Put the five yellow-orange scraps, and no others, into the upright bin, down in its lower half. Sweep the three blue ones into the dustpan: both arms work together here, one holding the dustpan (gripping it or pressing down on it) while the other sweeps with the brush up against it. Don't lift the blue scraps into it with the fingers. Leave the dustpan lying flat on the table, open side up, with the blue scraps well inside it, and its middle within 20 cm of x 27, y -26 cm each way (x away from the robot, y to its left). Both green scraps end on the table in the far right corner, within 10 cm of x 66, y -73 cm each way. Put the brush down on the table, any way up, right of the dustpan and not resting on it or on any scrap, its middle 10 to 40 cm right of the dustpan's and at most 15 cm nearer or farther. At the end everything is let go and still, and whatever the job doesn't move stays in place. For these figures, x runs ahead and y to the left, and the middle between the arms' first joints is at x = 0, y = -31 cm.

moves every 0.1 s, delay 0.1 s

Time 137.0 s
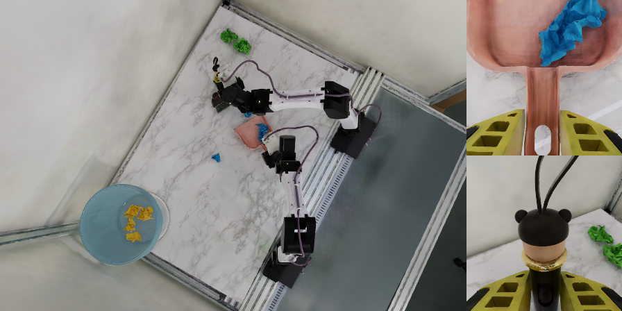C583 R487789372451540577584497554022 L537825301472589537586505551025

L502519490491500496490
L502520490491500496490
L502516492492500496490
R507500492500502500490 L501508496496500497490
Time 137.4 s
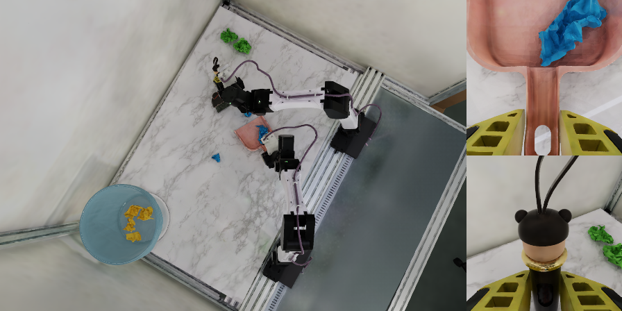C583 R487789372451540577584497554022 L537828300474591533586506551025

R515500483500503501490 L501506497497500498490
R522500475500505500490 L501507496
R525501469500505500490 L501507496
R523502466500504501490 L501508495
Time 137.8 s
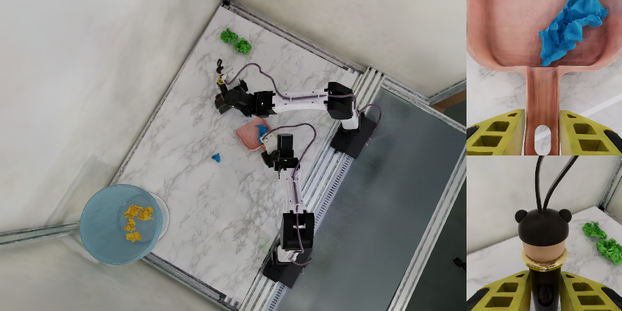C583 R491788368453540579585497552022 L537828301475591532586505551025

R526506469500505500490 L501508495
R528508472500506499490 L501508495
R529508473500507498490 L501509495
R531508476500510498490 L501510495
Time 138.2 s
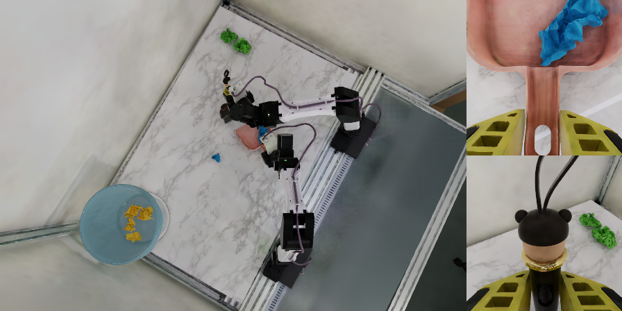C583 R497788358455540580586498550022 L537828301475591532586505551025

R534508480501513498490 L501510496
R534508486501515497490 L501510495
R533505489502517498490 L501510495
R528500491503517499490 L501509495
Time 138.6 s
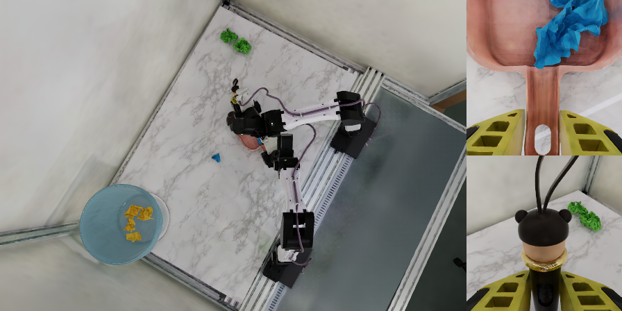C583 R506789351463542583591497542022 L537829300475592531586505551025

R525503491503517498490 L501509495
R520513491504514495490 L501509495
R517519491504512493490 L501509494
R511522494504508493490 L500505495499500501490
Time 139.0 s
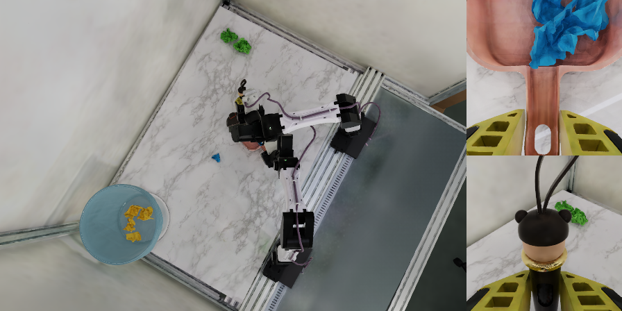C583 R511785348474542587596504527022 L537829300475592531586506551025

R505520496504504494490 L499500496500500502490
R503517498505502494490 L499494498502500503490
R502515498505501494490 L499491499503501503490
R502515498505501493490 L500487499504501503490
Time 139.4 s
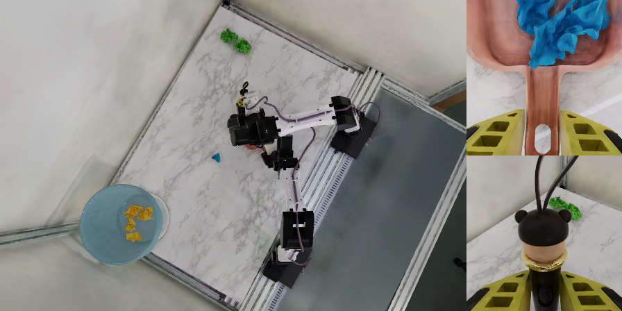C583 R511787347476543587597505524022 L537830300475592532586505551025

R502515498505500493490 L500483499504501503490
R502515498505500492490 L500483499504501503490
R502515498505500492490 L499483499504500503490
R502514498505500493490 L498483499504500503490
